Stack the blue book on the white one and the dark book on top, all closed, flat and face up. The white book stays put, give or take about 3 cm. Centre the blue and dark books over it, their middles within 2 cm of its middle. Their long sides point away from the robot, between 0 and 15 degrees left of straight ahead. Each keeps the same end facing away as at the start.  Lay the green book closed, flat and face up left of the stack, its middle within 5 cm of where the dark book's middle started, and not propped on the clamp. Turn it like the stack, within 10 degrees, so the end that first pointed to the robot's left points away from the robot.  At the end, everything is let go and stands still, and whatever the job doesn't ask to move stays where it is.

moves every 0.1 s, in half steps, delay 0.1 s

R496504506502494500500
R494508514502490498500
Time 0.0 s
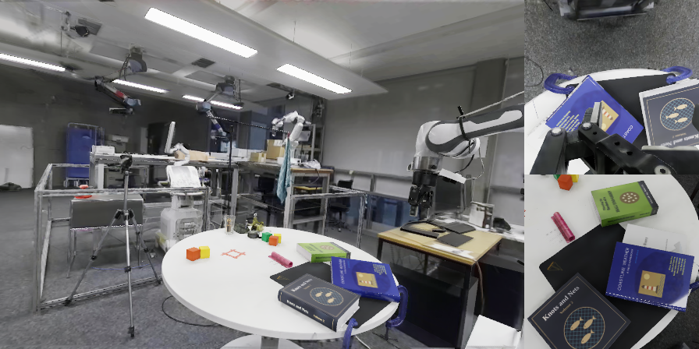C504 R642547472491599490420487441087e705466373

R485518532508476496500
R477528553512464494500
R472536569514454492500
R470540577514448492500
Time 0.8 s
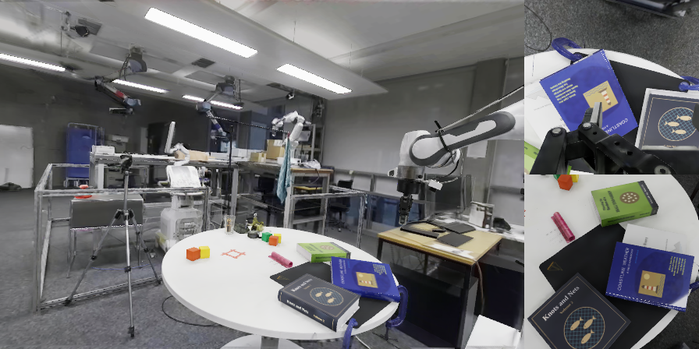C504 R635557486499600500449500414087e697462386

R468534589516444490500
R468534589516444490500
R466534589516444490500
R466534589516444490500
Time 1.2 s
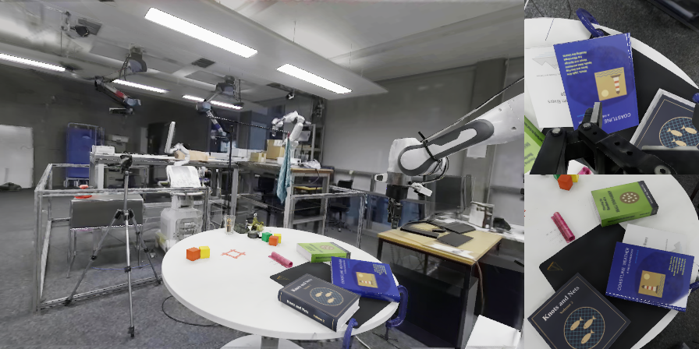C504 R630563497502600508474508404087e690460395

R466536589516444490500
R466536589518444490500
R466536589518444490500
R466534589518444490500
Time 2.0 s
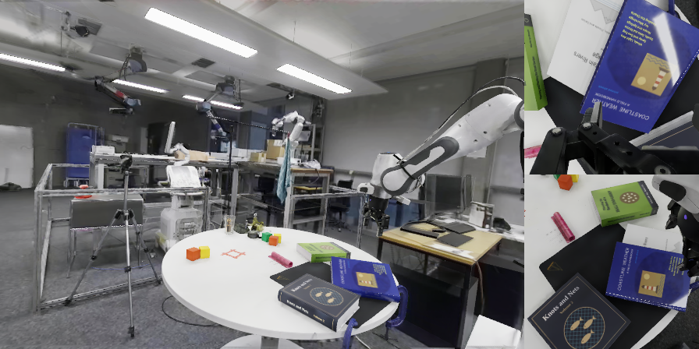C504 R621575518502597524529522407087e675462411

R457532591513446482500
R455532593511446478500
R453532593511448476500
R449532595509450474500
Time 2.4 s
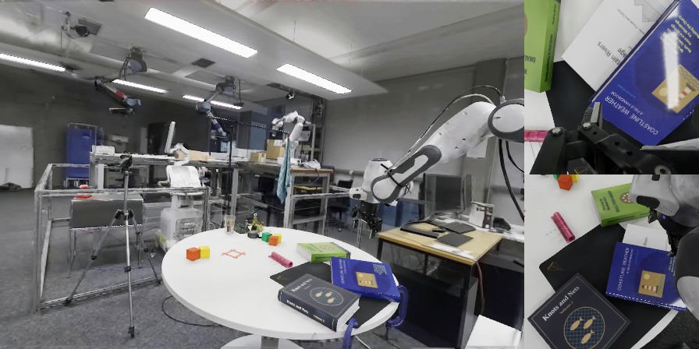C504 R615581528504596529554523419087e666466419

R445532596509450472500
R443532596509450470500
R441532598507450468500
R443532596507452466500
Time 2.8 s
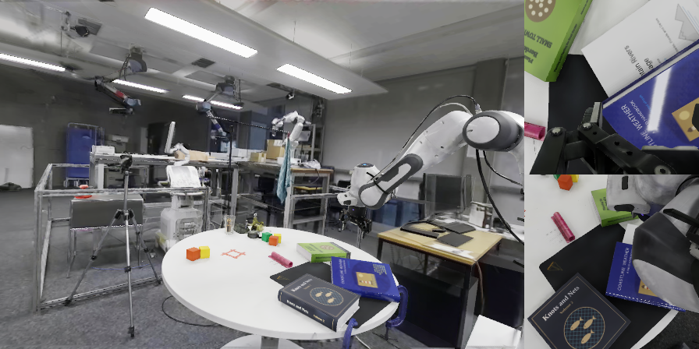C504 R608586539509594534575517435087e657473427

R445532596505454464500
R445530596505454464500
R445530596505454464500
R445530596505454464500
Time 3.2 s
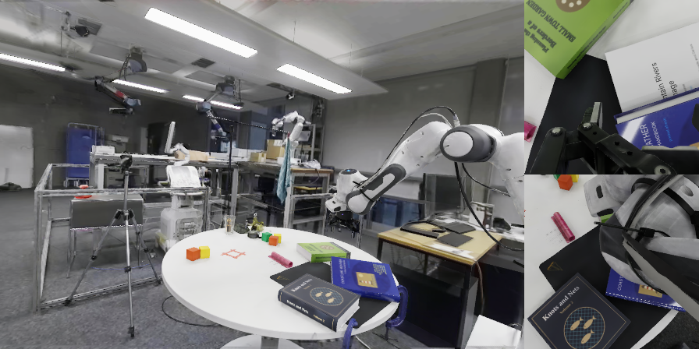C504 R601591551515591539589504455087e648481436

R445530596505454464500
R445530596505454464500
R445530598505454466500
R447532598505454466500
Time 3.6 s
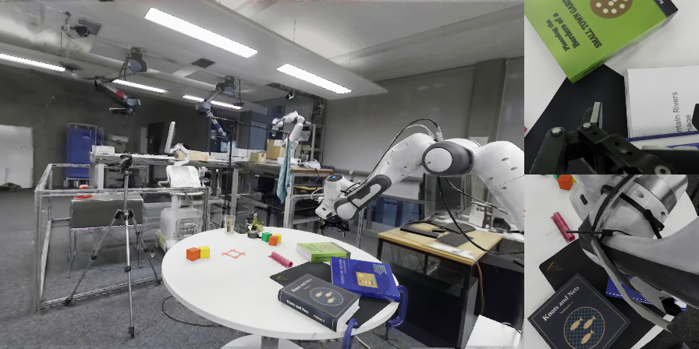C504 R593596562521587546597489477087e641492443

R449538593505456468500
R453544591505460468500
R454554583505464470500
R458562579505466474500
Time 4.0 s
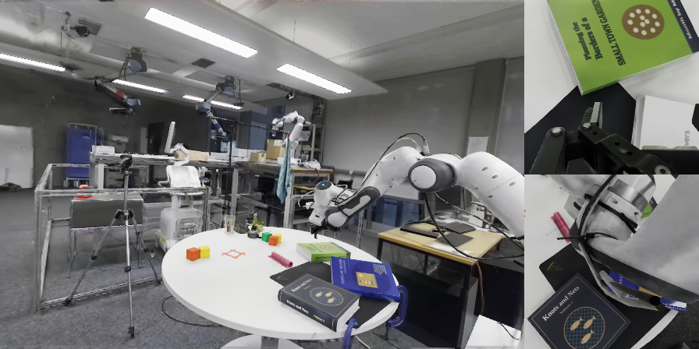C504 R587603572523582552597474497087e636505449

R462568571503470478500
R470566563504476482500
R476556555504480484500
R481534541504486490500
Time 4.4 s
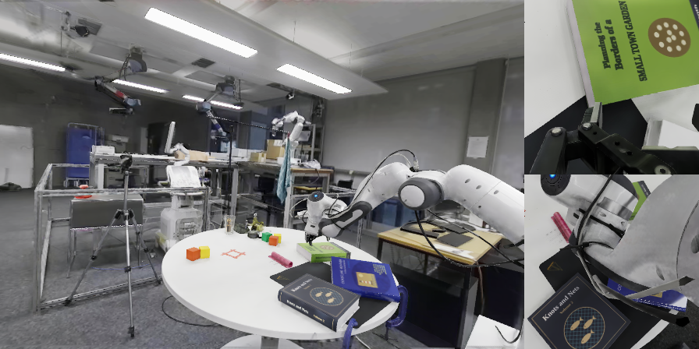C504 R583614579524579556593465509087e633519454

R483524534504488492500
R485518530502490492500
R487516528502490494500
R489518526502492494500
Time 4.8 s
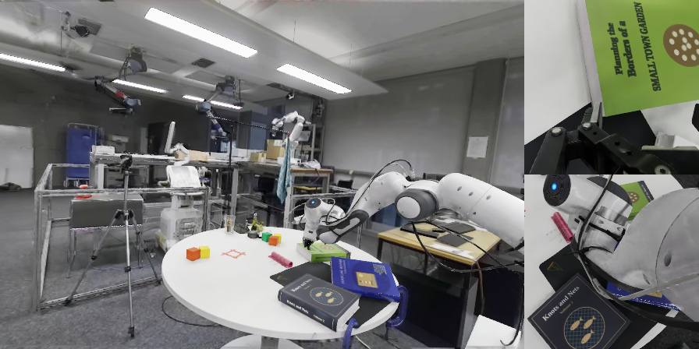C504 R581618582524578558592462513087e632527456

R493516522502494494500
R493516520502494494500
R493514520502494494500
R493512520500494496500
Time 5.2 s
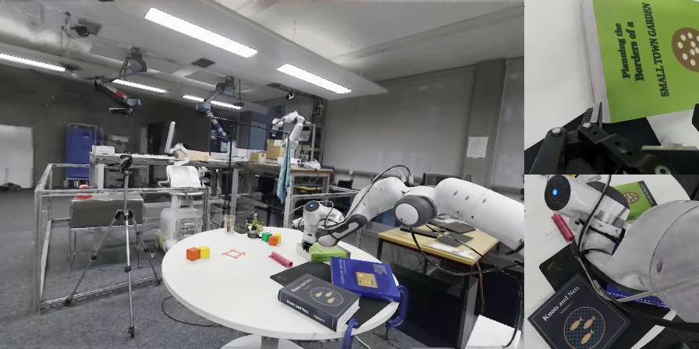C504 R580621584524577559590460515087e632531457

R495508518500494496500
R494504514
R496500512
R496496510
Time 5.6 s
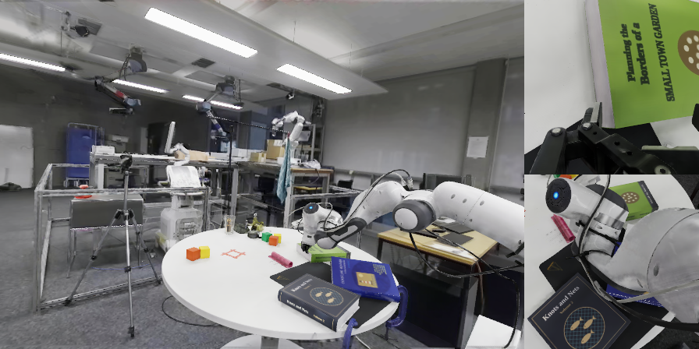C504 R580623585524577559590459517087e632535457

R496496508
R498496506
R498498506
R500500504
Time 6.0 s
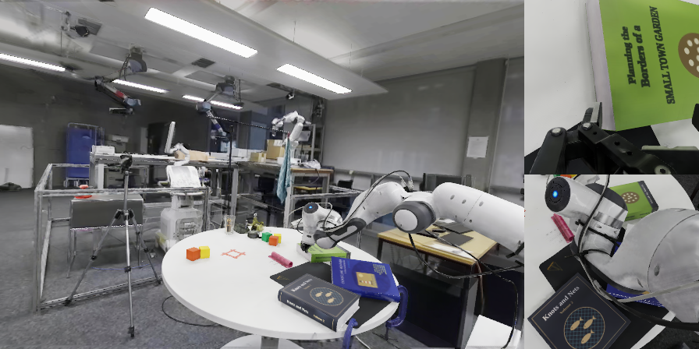C504 R580622585524577559589459517087e633536458

hold
hold
hold
hold
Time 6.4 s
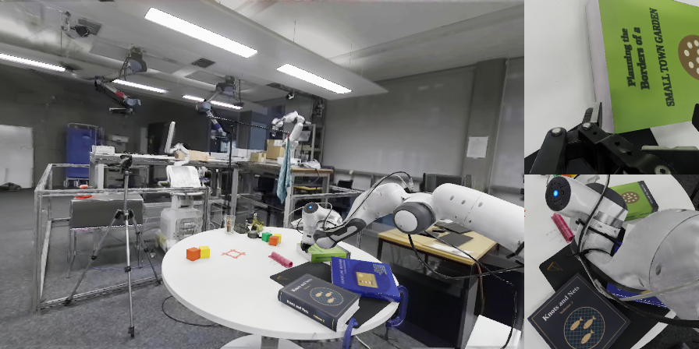C504 R580623586524577559589459518087e633537458

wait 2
R502504500
R502508500
R506524502
R510538506
R516544508
R520544509
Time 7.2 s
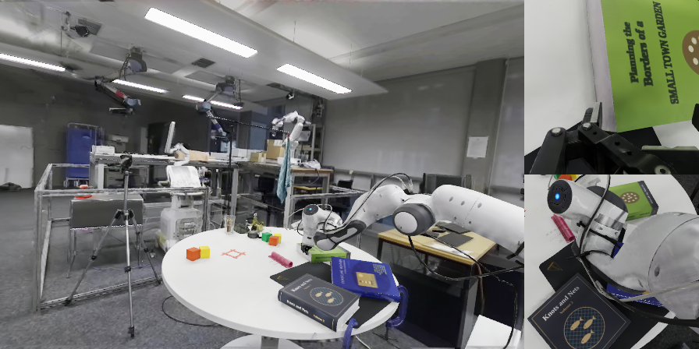C504 R581627586525577559589458518087e633539458

R530530509502502502500
R538516509502504502500
R548504505502506502500
R566502502502510502500
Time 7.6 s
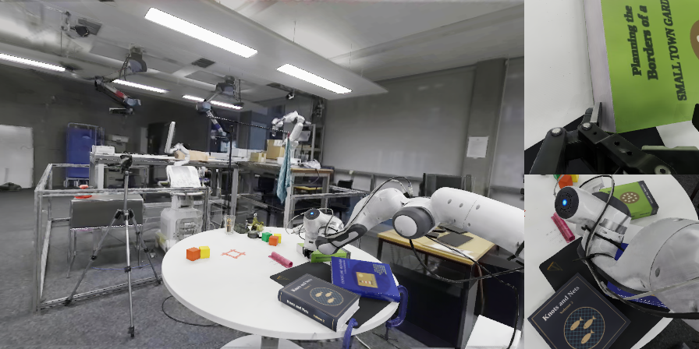C504 R583630586525577558589458518087e634540459

R584502502500512500500
R598500499500512498500
R606498497498514496500
R500500500500500500500
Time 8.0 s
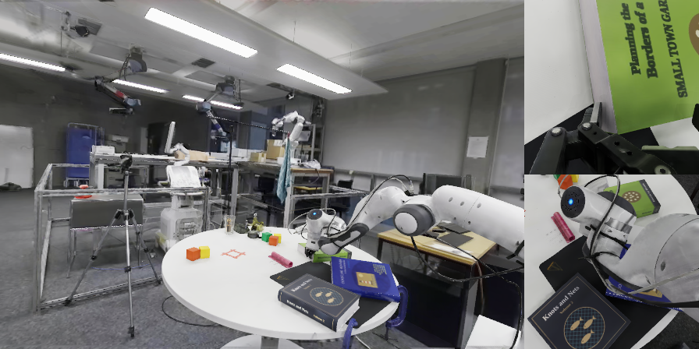C504 R586631587525578558590459517087e635539460

hold
hold
hold
hold
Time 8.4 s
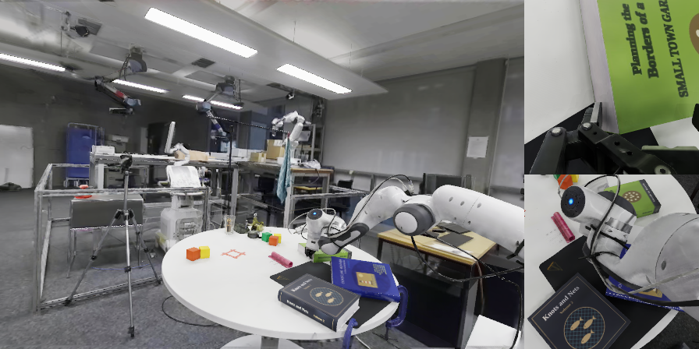C504 R586631587525578558590459517087e635538460

hold
R504500500
R508500500500502500500
R518498500500504500500
R526496497502508500500
R534494495502510500500
R542494493502512500500
R552492493504514498500
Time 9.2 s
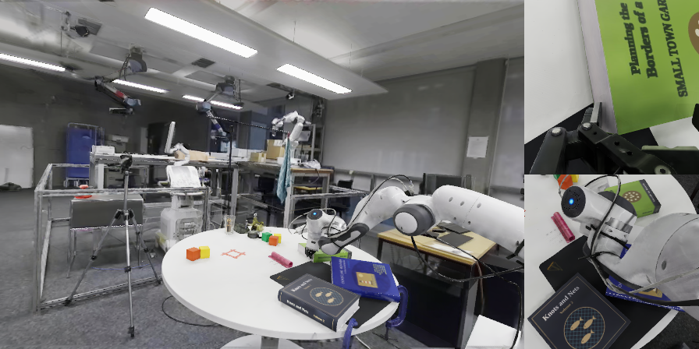C504 R587631587525578558590460515087e635538460

R562490492504516498500
R574490492502514496500
R582490492500512496500
R588488492498510496500
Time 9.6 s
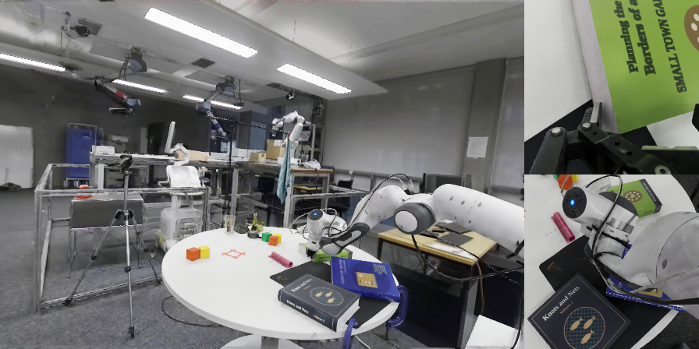C504 R590631586527577557591459512087e635536460

R590488492498508496500
R594490491496508496500
R594490491496508498500
R594490493494510500500
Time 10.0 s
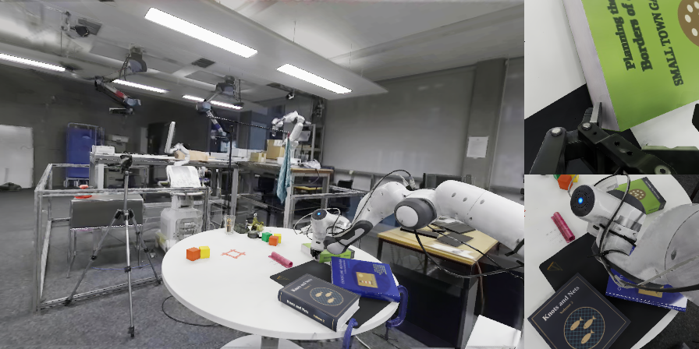C504 R597631586529578556590458511087e637532460

R594490495494510502500
R594490497494512504500
R590490500494514506500
R588490500494516508500
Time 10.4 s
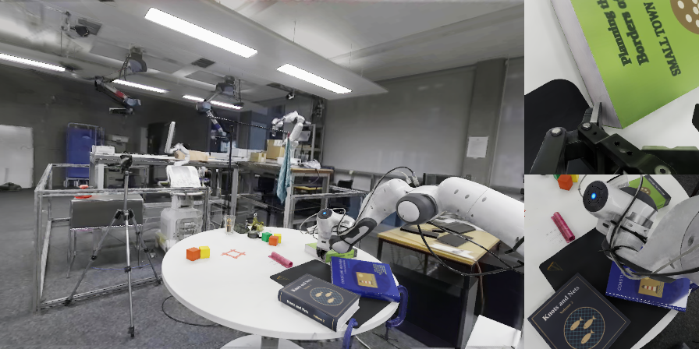C504 R606631588530579553591459509087e639529462

R584490500492518510500
R582492498492518512500
R580494496492520512500
R564492492494516508500
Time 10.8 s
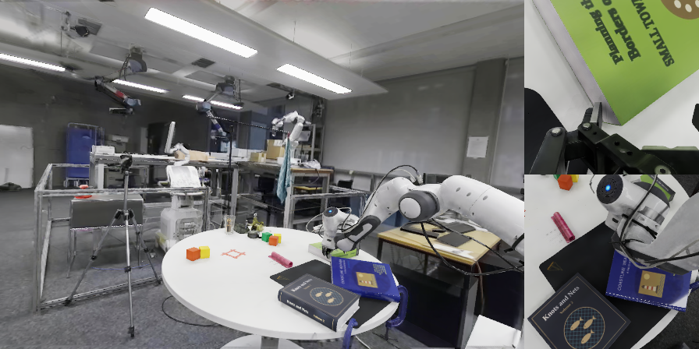C504 R614631590531581550593463504087e643528463

R546490489494512506500
R513482480494508504500
R487474472496506504500
R472470483498496506500
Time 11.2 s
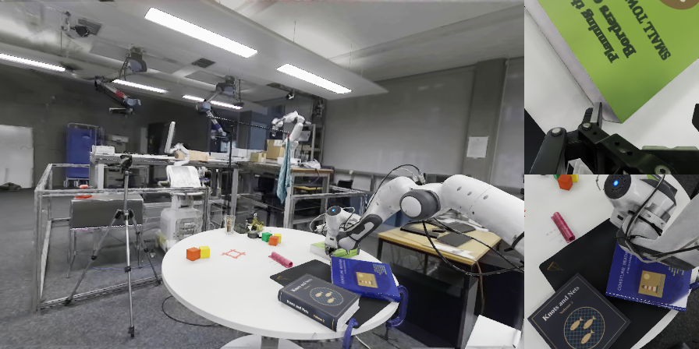C504 R616630590531582549593464502087e644527464

R458468495500486508500
R456470515504470512500
R457474533508460514500
R467480543510456514500
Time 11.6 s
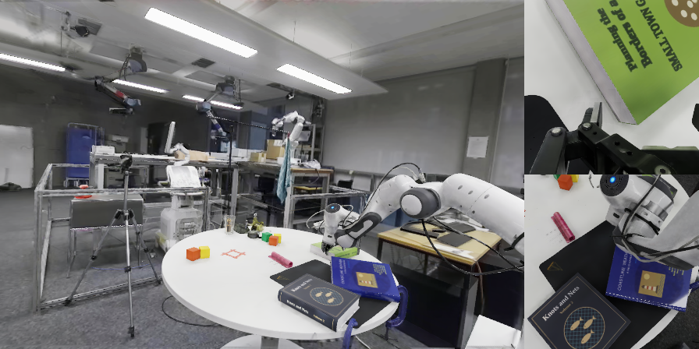C504 R608626593522581554593467512087e645526464

R475486541510458512500
R479492535508464512500
R483498522506474508500
R481498519506478508500
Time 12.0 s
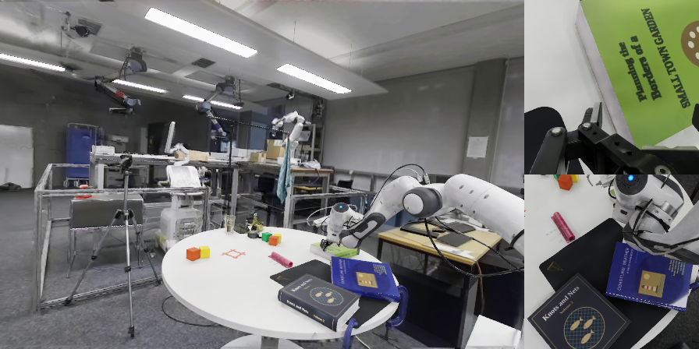C504 R606624598508580560591470528087e649527466

R477498519506480508500
R477496519506482508500
R481498521506484508500
R483498520506484508500
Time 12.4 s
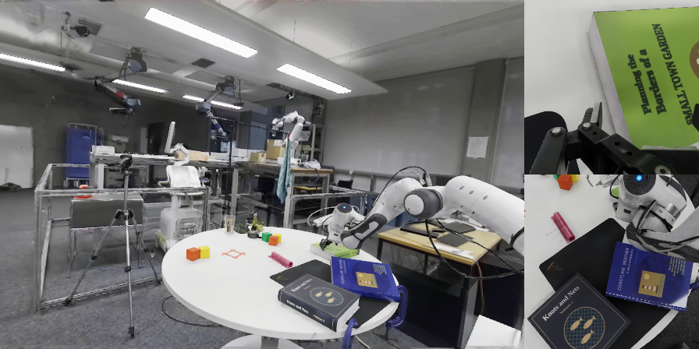C504 R603624601501579562589471536087e651529468

R485498518506484506500e530524517
R485498518506484506500e532526517
R488498514504490506500
R492500510502494506500
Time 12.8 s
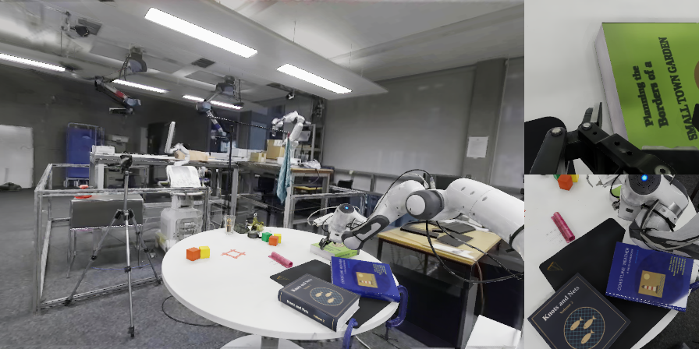C504 R602623603496577563587471541087e654531470

R490502502502496506500
R488504498
R488504496
R488502496
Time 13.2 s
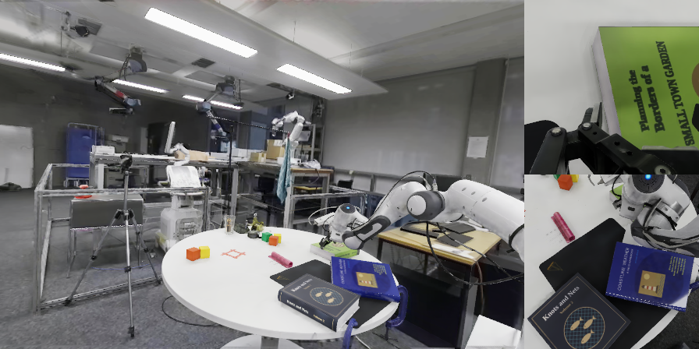C504 R602623604494577563586472542087e656533470

R492502498
R496502498
hold
hold
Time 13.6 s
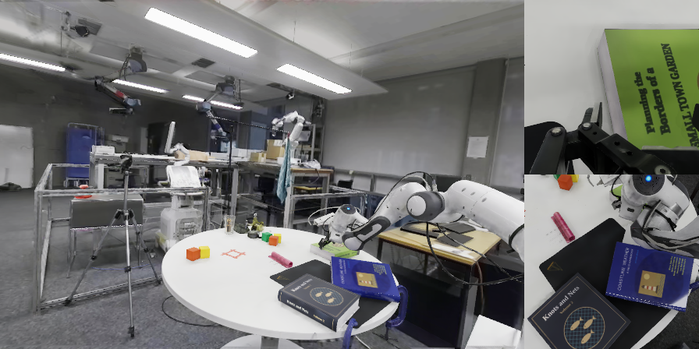C504 R600623604493577564586473543087e656533470

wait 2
R504504502500504500500
R504510504
R508522512500512500500
R513534520500520500500
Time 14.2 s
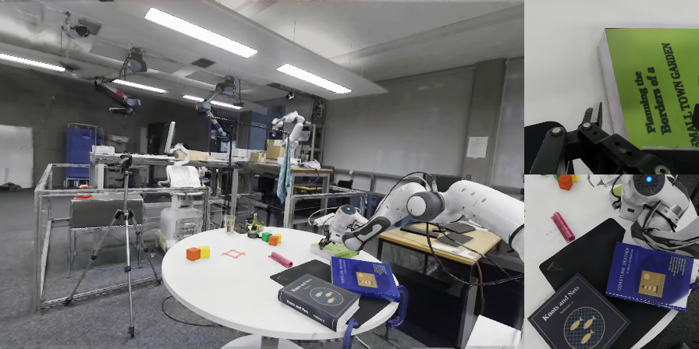C504 R601624604493577564587473542087e656535470

R519536525500522498500
R519536527500522498500
R519522525500516500500
R519512523500512500500
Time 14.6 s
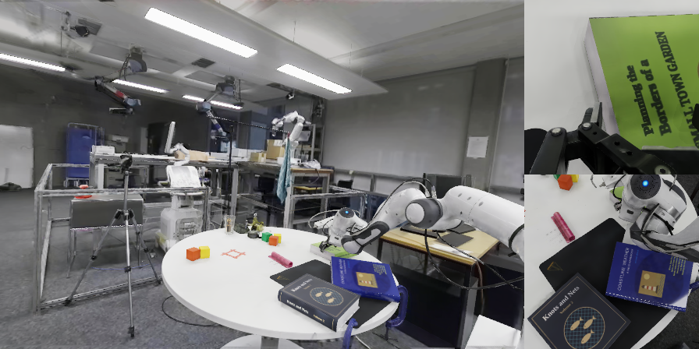C504 R604629607498577564590473535087e656541471

R521502519500508500500
R522498517500508500500
R522496513500506500500
R524494513500506498500e514508506
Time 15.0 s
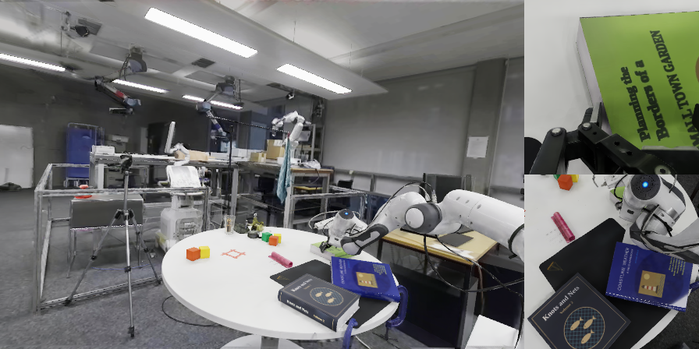C504 R605630608498576564590473534087e656544471

R526486513500506498500e516498506
R528478513500506498500
R530468511500508498500
R530456509500508498500
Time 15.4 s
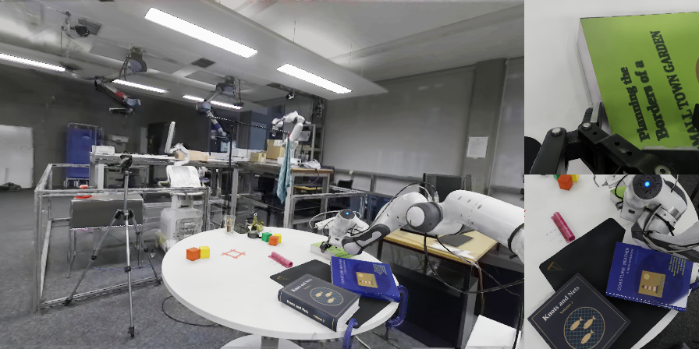C504 R606630609497576564590474535087e658544471

R530446507500508498500
R530438505498508496500
R528436499498508496500
R526442493496506496500
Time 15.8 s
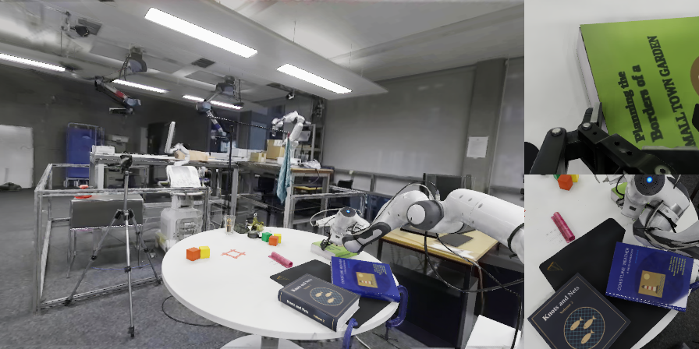C504 R606625610497575566590474534087e658541472

R511460478496508496500
R495478466496510496500
R489498458502520496500
R491512456508528494500
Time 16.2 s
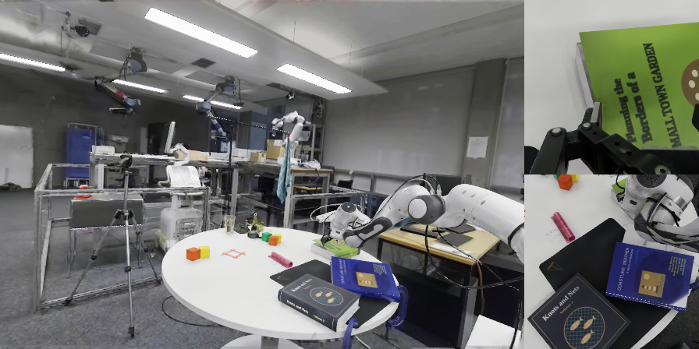C504 R605620609498575567591474531087e656537471

R499518462516538494500
R509516468520546495500
R515512476522548497500
R518506484522544497500
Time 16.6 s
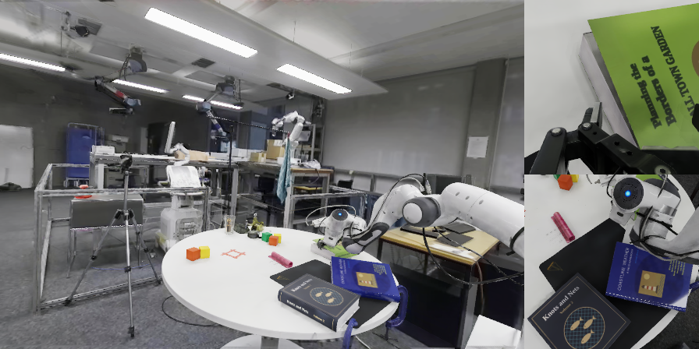C504 R603625605512569572595471512087e649536468

R518506488522538497500
R518508492520536497500
R516506496520534497500
R512504500522534497500
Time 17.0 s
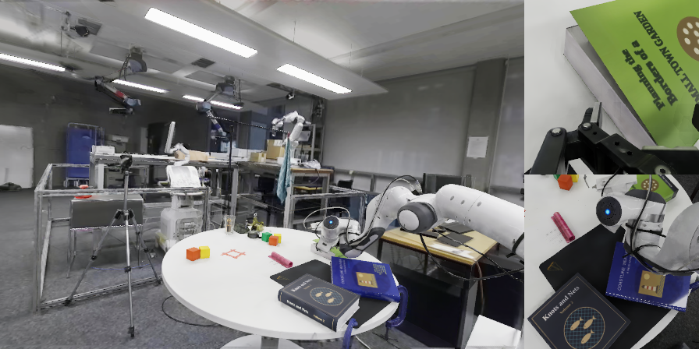C504 R605628602525563574595470493087e643539465

R506500504520526499500
R502496506516518500500
R502490508510510500500
R506486510508508498500
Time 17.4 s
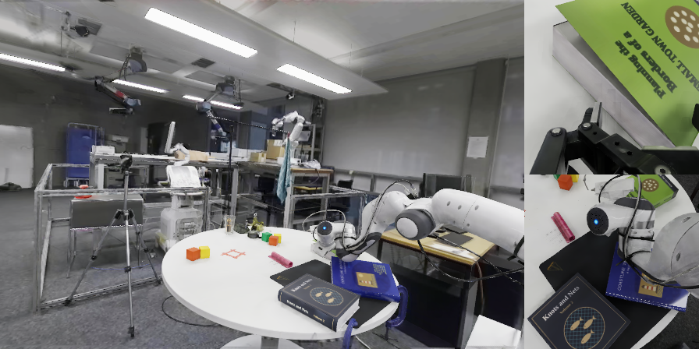C504 R605630601532558575594471483087e640542463

R506484508506506498500
R506486508506506498500
R502490504504504500500
R500496500
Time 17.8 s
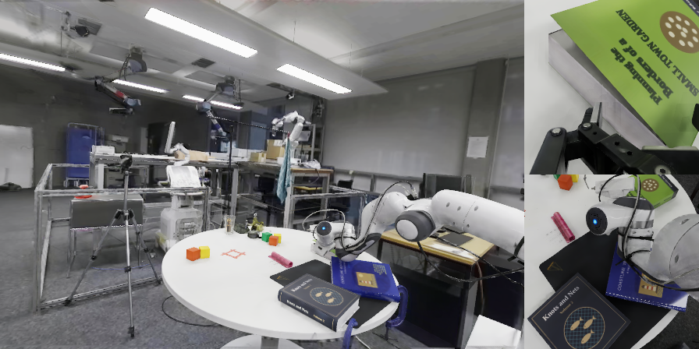C504 R606628602533556576594471480087e640543463

hold
hold
hold
hold
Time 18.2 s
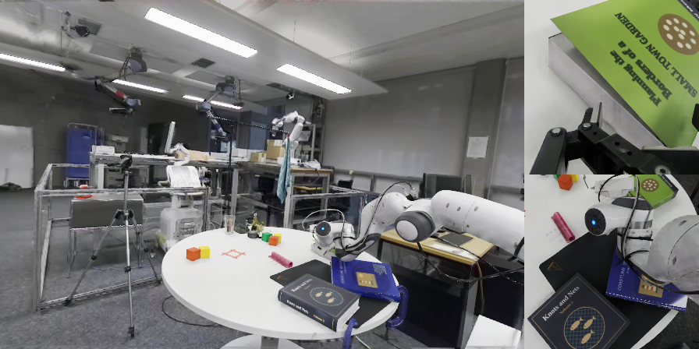C504 R606628602534555576593471479087e640544463

hold
R502500502
R504498504500502500500
R506496510
R508494516498504500500
R515498520
R519500521
R517500520
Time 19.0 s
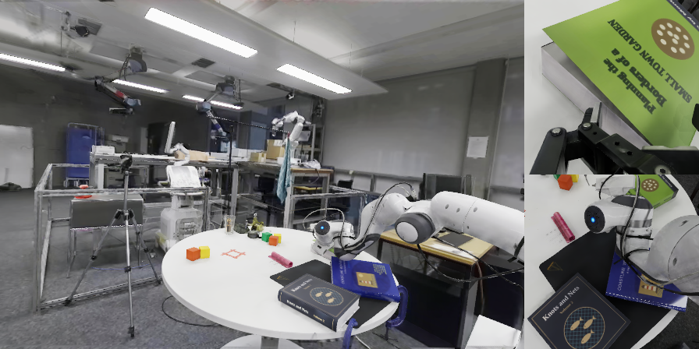C504 R607626604536555576593471477087e640545463

R514498516
R518488511
R520480509
R526466507
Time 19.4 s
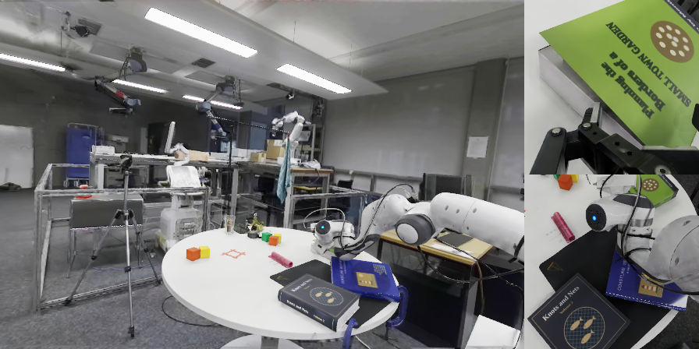C504 R607626605536555576593471477087e641545464

R530452505
R534444501496502502500
R536442493496504502500
R536450483496514508500
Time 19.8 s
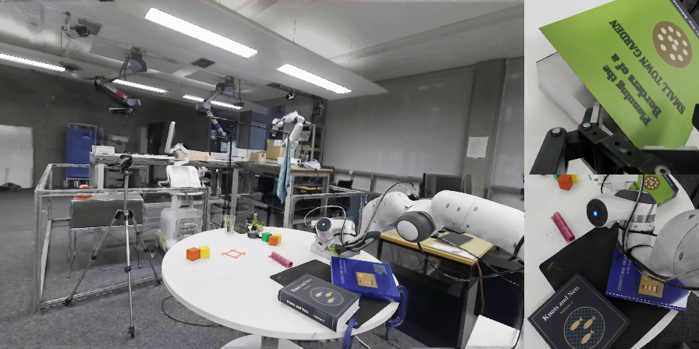C504 R609621606536555576593472476087e641542464

R533462471496524514500
R529472461498536518500
R527480453499544522500
R523484451499548524491
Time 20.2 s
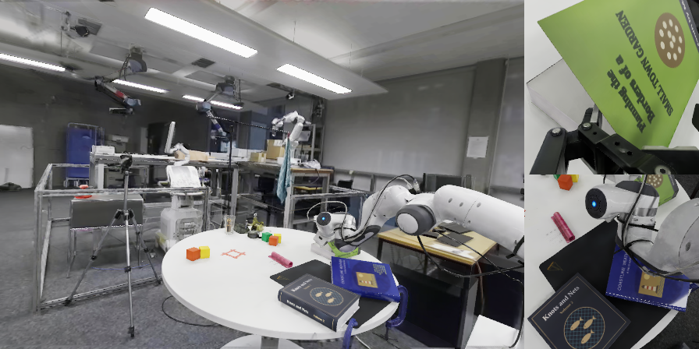C504 R611617604542556571591480463087e640537463

R521486451497548526491
R519488455497546524491
R517488464499540522500
R513488470499534520500
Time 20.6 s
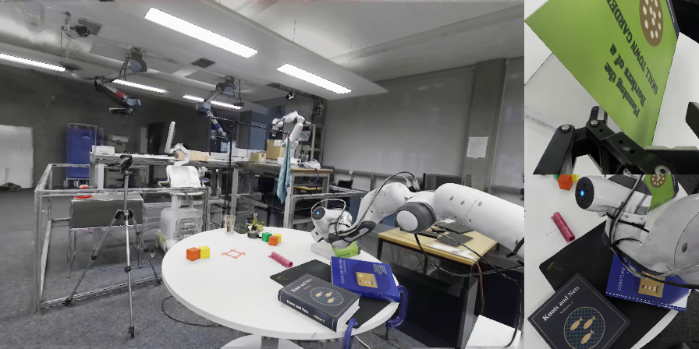C504 R613615598550561561581491443076e638536462

R513490474498532518493
R511490474498532518493
R509490480498526516494
R506494486498516512483
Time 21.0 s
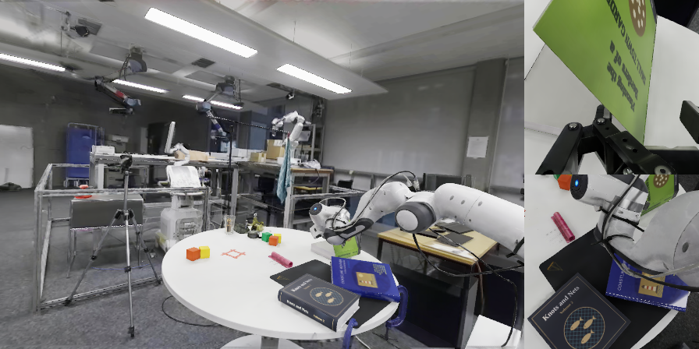C504 R614615594554565554572498431069e638536462

R504496492498510508483
R504498494498506506465
R504498496496504504473
R504500496496502504465
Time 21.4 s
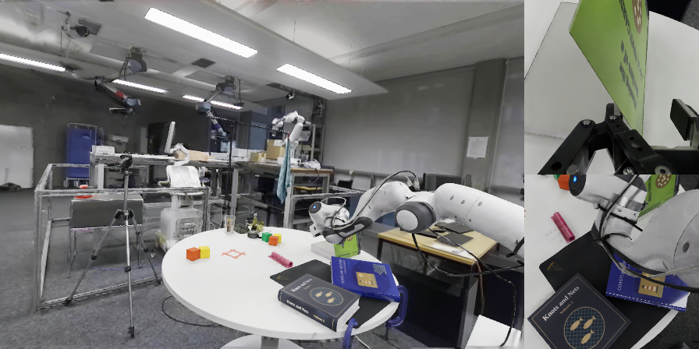C504 R614614594554565553570500429043e638536462

R502502496496502504474
R502502496496502504465
R502502496496502502475
R504500496496502502484
